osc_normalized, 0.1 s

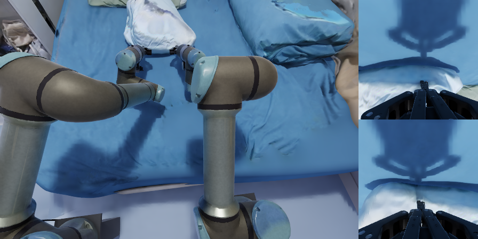R 881 -150 57, 84 18 -52, -21 98 0, 0. L 868 41 71, 83 -18 -53, 22 98 0, 0. Camera 84 -18 759, 43 -12 -89, -12 -99 7

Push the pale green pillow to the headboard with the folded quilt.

[0.037, 0.004, 0.006, 0.003, -0.011, 0.000, 0.99, 0.037, 0.002, 0.001, -0.002, -0.011, 0.005, 1.00]
